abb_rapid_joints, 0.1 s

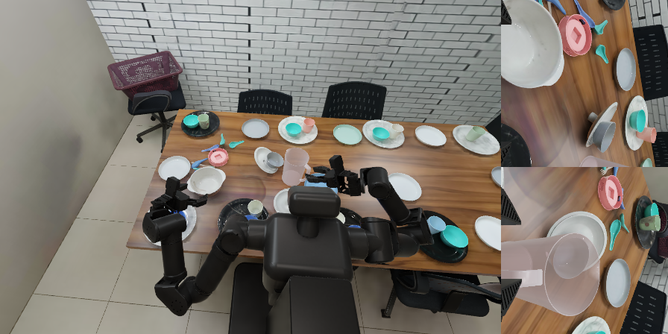R joints -21 -51 5 -142 -100 70 -31, 418 -96 223, 58 56 -59, 69 -72 0, 56. L joints 37 26 81 -146 27 65 -74, 267 442 238, 74 -34 -58, -41 -91 1, 108. Camera -294 161 1187, 60 4 -80, 7 -100 0
T_ROB_R: MoveAbsJ [-20.8,-51.1,4.6,-141.9,-99.7,69.9,-31.2], vmax, fine, tool0;
T_ROB_R: g_MoveTo 56.5;
T_ROB_L: MoveAbsJ [37.1,26.1,81.2,-146.1,26.8,64.6,-74.5], vmax, fine, tool0;
T_ROB_L: g_MoveTo 107.8;

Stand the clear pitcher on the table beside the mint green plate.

T_ROB_R: MoveAbsJ [-20.5,-51.4,5.1,-137.8,-90.1,69.8,-21.9], vmax, fine, tool0;
T_ROB_R: g_MoveTo 55.3;
